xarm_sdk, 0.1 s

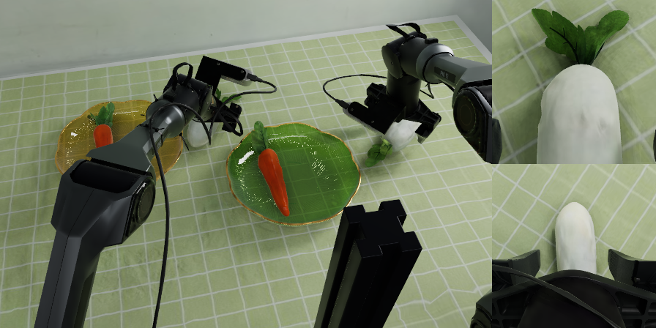R 456 -358 44, 17 -28 -95, -83 -56 2, 89. L 570 12 53, 62 -20 -76, -49 -86 -17, 88. Camera -178 91 757, 64 -14 -76, -21 -98 0
right.set_servo_cartesian([456.2, -358.3, 43.7, 178.8, -18.7, -55.4])
right.set_gripper_position(750)
left.set_servo_cartesian([569.6, 11.7, 53.4, -167.3, -38.8, -37.7])
left.set_gripper_position(734)

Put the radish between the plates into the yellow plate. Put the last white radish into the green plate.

right.set_servo_cartesian([459.1, -361.9, 34.1, 179.4, -19.2, -56.1])
right.set_gripper_position(755)
left.set_servo_cartesian([573.7, 11.3, 37.8, -167.5, -37.0, -37.0])
left.set_gripper_position(745)
